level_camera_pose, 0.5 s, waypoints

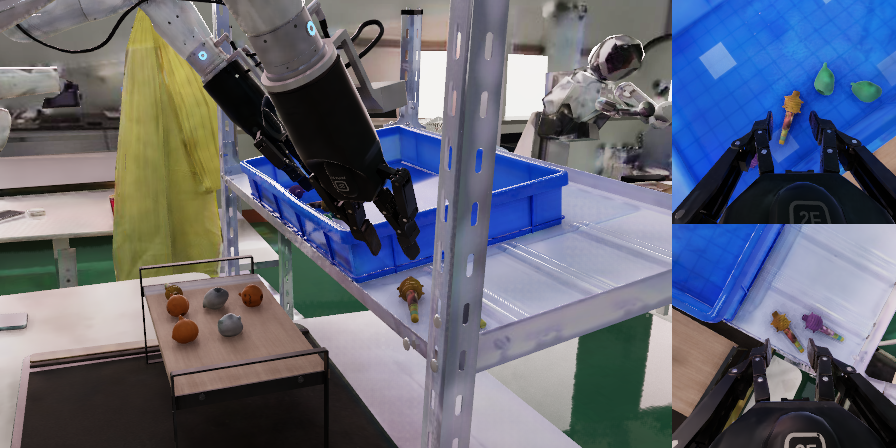R 64 239 742, 40 85 35, 77 -11 -63, 43. L -41 254 1165, 65 76 -2, -22 16 -96, 45. Camera 620, 0 27 96, 100 0 0
R516560436540585535577489437043 L490564541565576498478516404045

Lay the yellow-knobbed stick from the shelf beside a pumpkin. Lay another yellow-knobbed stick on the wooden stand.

R521573444538587533588478457042 L497573540565576497478516404045
